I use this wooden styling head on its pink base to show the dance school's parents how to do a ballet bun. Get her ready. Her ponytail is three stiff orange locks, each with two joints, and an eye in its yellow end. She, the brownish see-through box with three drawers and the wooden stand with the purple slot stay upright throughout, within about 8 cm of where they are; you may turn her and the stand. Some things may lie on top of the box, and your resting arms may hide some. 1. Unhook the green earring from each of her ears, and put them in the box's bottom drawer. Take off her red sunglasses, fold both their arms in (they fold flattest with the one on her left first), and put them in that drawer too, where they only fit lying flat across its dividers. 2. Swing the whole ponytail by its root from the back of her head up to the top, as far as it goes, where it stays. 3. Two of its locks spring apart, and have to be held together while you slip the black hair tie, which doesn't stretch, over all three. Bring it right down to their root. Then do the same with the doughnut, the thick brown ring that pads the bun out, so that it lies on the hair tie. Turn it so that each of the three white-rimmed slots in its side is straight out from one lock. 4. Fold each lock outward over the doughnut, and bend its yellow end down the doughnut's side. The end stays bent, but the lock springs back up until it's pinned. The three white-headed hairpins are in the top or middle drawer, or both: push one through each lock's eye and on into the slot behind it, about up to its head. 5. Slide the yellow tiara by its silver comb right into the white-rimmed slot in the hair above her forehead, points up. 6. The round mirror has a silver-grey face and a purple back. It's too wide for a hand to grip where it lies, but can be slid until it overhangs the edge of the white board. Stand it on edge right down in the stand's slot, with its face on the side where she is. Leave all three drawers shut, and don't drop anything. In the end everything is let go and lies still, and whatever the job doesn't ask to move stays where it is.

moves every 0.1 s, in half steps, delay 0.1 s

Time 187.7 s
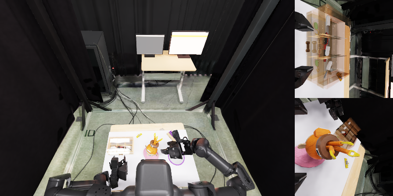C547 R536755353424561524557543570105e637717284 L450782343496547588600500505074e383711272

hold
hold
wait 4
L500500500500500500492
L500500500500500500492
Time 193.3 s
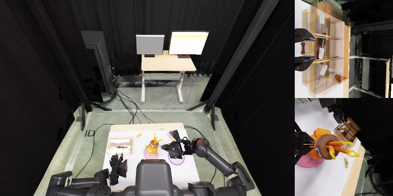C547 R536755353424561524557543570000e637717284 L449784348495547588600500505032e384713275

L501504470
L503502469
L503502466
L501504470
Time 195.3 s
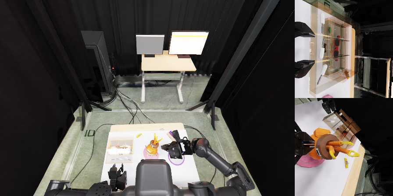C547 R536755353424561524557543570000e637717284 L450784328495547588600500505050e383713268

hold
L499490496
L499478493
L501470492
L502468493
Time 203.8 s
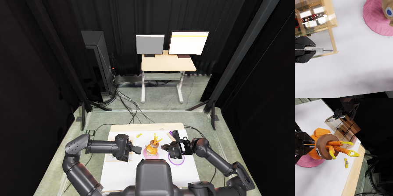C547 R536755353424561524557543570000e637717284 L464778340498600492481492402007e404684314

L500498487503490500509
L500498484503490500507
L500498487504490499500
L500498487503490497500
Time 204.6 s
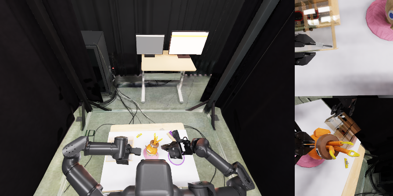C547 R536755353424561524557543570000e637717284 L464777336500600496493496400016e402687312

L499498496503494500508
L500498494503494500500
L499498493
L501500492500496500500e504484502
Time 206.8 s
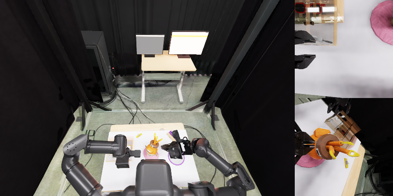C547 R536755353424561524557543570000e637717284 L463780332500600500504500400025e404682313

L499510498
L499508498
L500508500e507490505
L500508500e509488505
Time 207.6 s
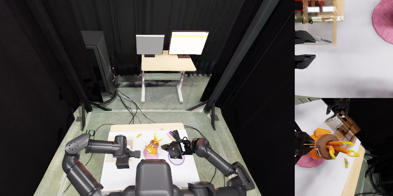C547 R536755353424561524557543570000e637717284 L463783332500600500505500400025e405681314

L502502496
L501500492
L500500494
L500500494e504490502
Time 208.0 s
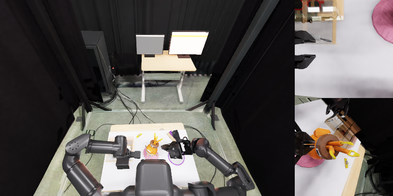C547 R536755353424561524557543570000e637717284 L463784331500600500505500400026e405681314

L499500493e504490502
L498500491
L499500493
L500500494
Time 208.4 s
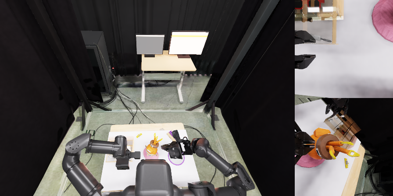C547 R536755353424561524557543570000e637717284 L463783330500600500505500400026e406680314

hold
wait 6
L500504500
L500508500
L500510503
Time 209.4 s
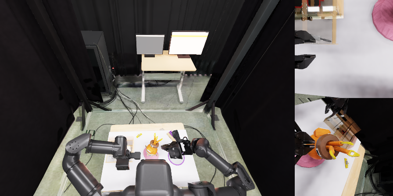C547 R536755353424561524557543570000e637717284 L463784330500600500505500400026e406680314

L501512507
L499510508
L498508510
L499506514
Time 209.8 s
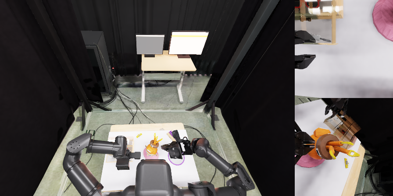C547 R536755353424561524557543570000e637717284 L463785331500600500505500400026e406681315

L499504514
L499504514
L499502514
L499494508
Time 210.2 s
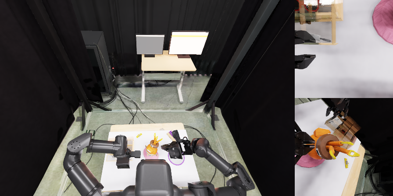C547 R536755353424561524557543570000e637717284 L463786333500600500505500400026e406681315

L498488501
L500478497
L500472497
L500476503
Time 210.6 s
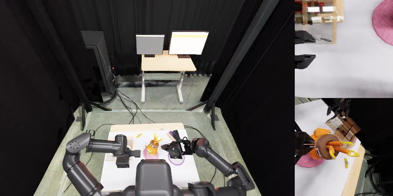C547 R536755353424561524557543570000e637717284 L463783333500600500505500400026e406679314

L500476503
L498472501
L501472504
L501484504
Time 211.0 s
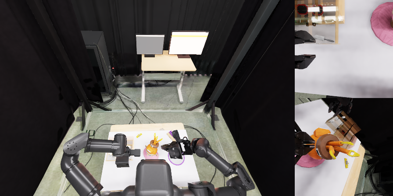C547 R536755353424561524557543570000e637717284 L463778333500600500505500400026e405676313

L500494503
hold
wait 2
L498510504
L497522503
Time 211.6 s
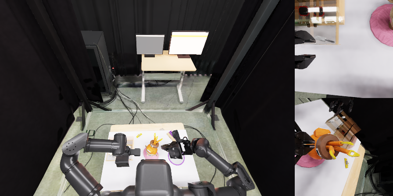C547 R536755353424561524557543570000e637717284 L463777333500600500505500400026e405676313

L497524500
L497522500
L500520503
L500520500
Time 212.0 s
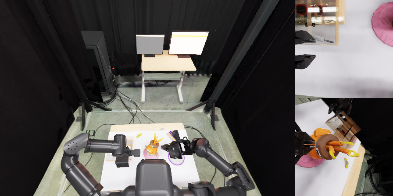C547 R536755353424561524557543570000e637717284 L462781333500600500505500400026e405678313

L501518502
L500512500
L500506494
L501502492
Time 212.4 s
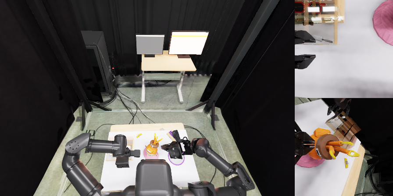C547 R536755353424561524557543570000e637717284 L462783333500600500505500400026e406679314

L501502489
L501502489
L501502489
L501500489
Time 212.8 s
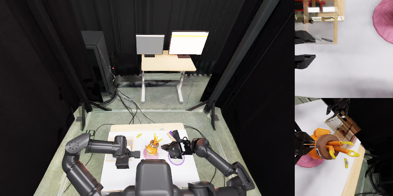C547 R536755353424561524557543570000e637717284 L462783332500600500505500400026e405680314

L501500492
L501500492
L501500492
L501500492
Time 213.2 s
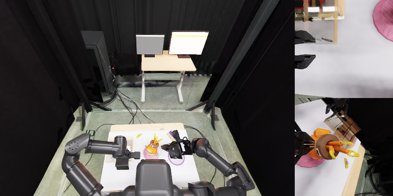C547 R536755353424561524557543570000e637717284 L462783330500600500505500400026e405680314

L502502493
L502502493
L500500494e504492502
L500500494e504490502
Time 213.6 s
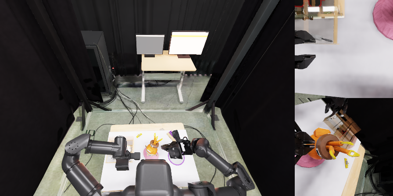C547 R536755353424561524557543570000e637717284 L462783329500600500505500400026e405680314

hold
L499504498
L500506500
L502506499
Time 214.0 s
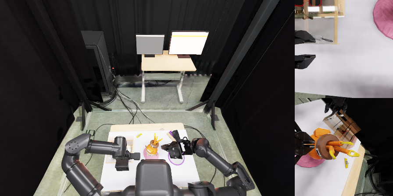C547 R536755353424561524557543570000e637717284 L462784329500600500505500400026e405679314

L502506499
L500506500
L500506500
L500508500
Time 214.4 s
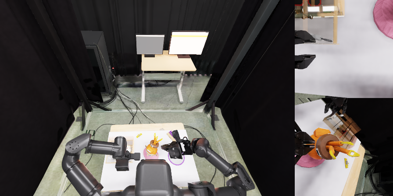C547 R536755353424561524557543570000e637717284 L462784329500600500505500400026e405679314

L500508500
L500506500
hold
hold
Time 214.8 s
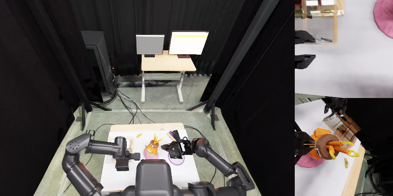C547 R536755353424561524557543570000e637717284 L462785329500600500505500400026e406680314

hold
L500502503
L501502507
L499502508
L499500508
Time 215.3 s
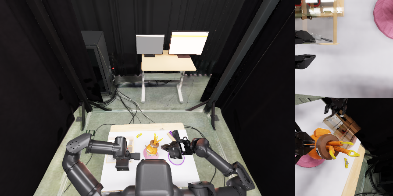C547 R536755353424561524557543570000e637717284 L462785329500600500505500400026e406680314

L499500508
L501500510
L501500510
L499500508
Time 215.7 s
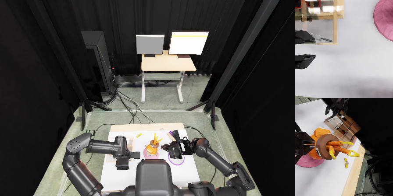C547 R536755353424561524557543570000e637717284 L462785331500600500505500400026e406680315

L499498508
L499498508
L499500511
L501500510
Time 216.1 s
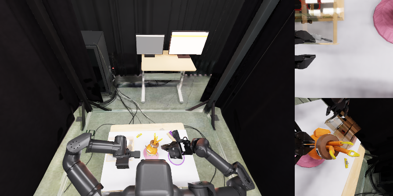C547 R536755353424561524557543570000e637717284 L462785332500600500505500400026e406679315

L500496503
L500490497
L500480494
L500474494
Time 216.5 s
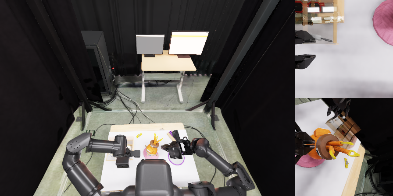C547 R536755353424561524557543570000e637717284 L462784333500600500505500400026e406678314

L502468499
L501466502
L501474502
L501486502
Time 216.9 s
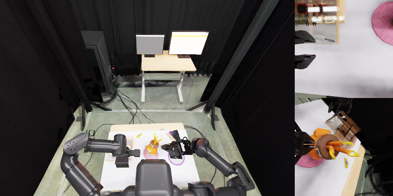C547 R536755353424561524557543570000e637717284 L462778333500600500505500400026e406676313

L500496500
hold
hold
L503510503
L504522505
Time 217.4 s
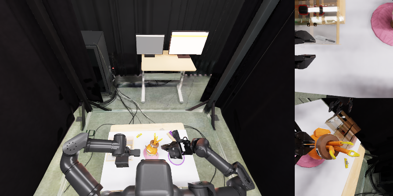C547 R536755353424561524557543570000e637717284 L462778333500600500505500400026e406675313

L503526503
L499524498
L499514490
L502506480
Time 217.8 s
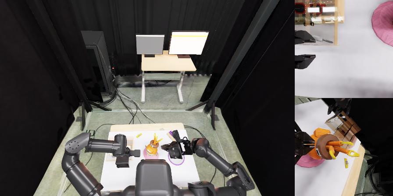C547 R536755353424561524557543570000e637717284 L463782333500600500505500400026e406677314

L502502475
L502502475
L501492489
L500482500
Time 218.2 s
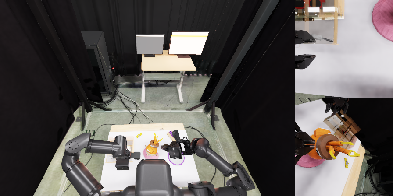C547 R536755353424561524557543570000e637717284 L463782330500600501505501400026e406678314

L496474508
L493472511
L493476511
L490486513497500500500
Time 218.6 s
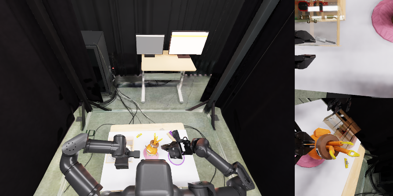C547 R536755353424561524557543570000e637717284 L462777330500600500505500400026e405675312

L486494514494502500500
L484498516496502501500
L486498512496502501500
L488498510494500500500
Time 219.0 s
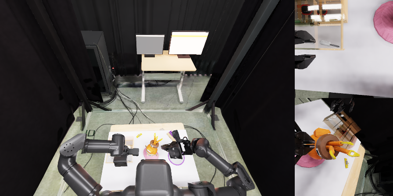C547 R536755353424561524557543570000e637717284 L459776333500600496503496400026e404674310

L488498510
L492500506
L494500505497502500500
L494500508
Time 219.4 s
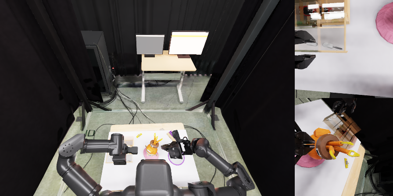C547 R536755353424561524557543570000e637717284 L458776334500600494503494400026e403673309

L492500509
L492500506497500500500
L494500505
L492500506
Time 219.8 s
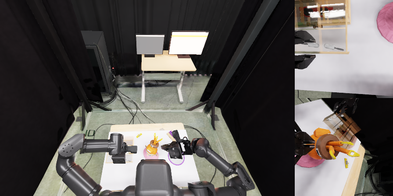C547 R536755353424561524557543570000e637717284 L456775336500600492502492400026e403673309

L494500505497500500500
L494500505
L495502507
L495502504
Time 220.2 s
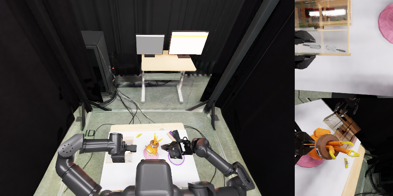C547 R536755353424561524557543570000e637717284 L455775337500600491502491400026e402672308

L495500504498502501500
L495500504
L497500505
L495500504497500500500
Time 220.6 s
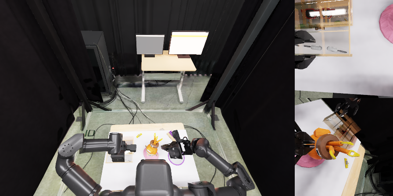C547 R536755353424561524557543570000e637717284 L455775337500600490501490400026e402672308

L494500505
L495500507
L495500504
hold
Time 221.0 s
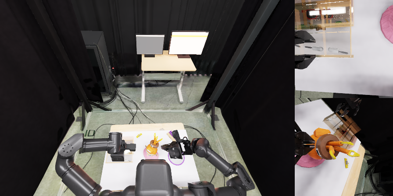C547 R536755353424561524557543570000e637717284 L454775338500599489501489401026e402672308

hold
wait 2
L493504501500500500496
L487506500
L484506500503498500500
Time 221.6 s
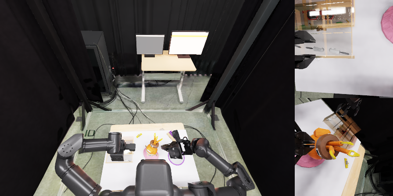C547 R536755353424561524557543570000e637717284 L453776339500599489501489401024e402672307

L484504500
L486504499503498500500
L489504499
L492504499
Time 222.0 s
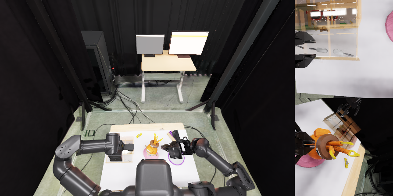C547 R536755353424561524557543570000e637717284 L450776339500600491502491400023e400672305

L493504498500498500500
L493502498
L492502499503498500500
L492502499
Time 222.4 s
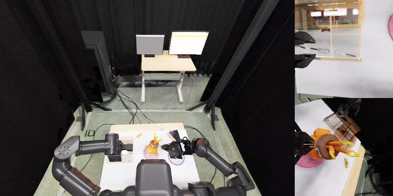C547 R536755353424561524557543570000e637717284 L448777339500600492503492400023e399673304

L493504498
L493502498
L493502498
L494502500
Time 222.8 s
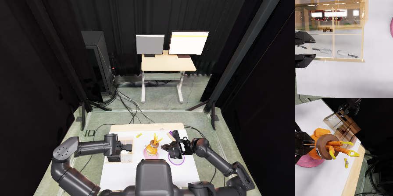C547 R536755353424561524557543570000e637717284 L447777339500600493504493400023e398673303

L496502498502498499500
L494502500
L493502498
L494502500
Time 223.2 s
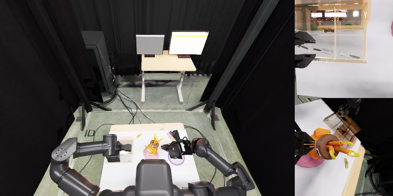C547 R536755353424561524557543570000e637717284 L446778339501600494505493400023e397674302

L496502498501500502500
L494502500
L496502498
hold
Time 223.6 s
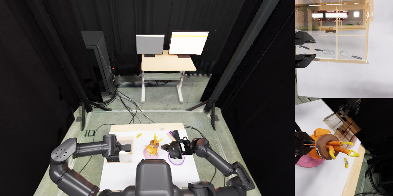C547 R536755353424561524557543570000e637717284 L445778339500600494505494400023e396674301

hold
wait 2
L500508500
L500514500
L500516500
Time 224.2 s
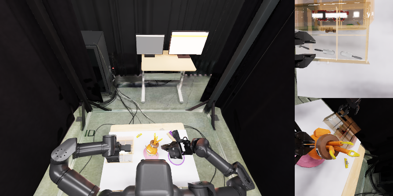C547 R536755353424561524557543570000e637717284 L444779339500600494505494400023e396674301

L500514500
L500512500
L500508500
L500508500
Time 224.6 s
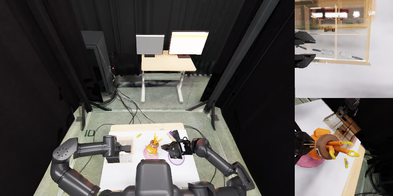C547 R536755353424561524557543570000e637717284 L444781339500600494505494400023e396676302

L500508500
L500508500
L500508503
L500508503
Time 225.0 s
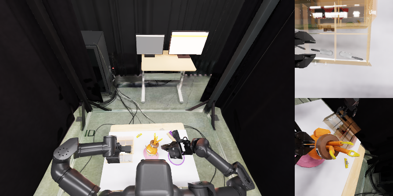C547 R536755353424561524557543570000e637717284 L445783338500600494505494400023e396676303

L498508501
L500508500
L500506500
L500504500
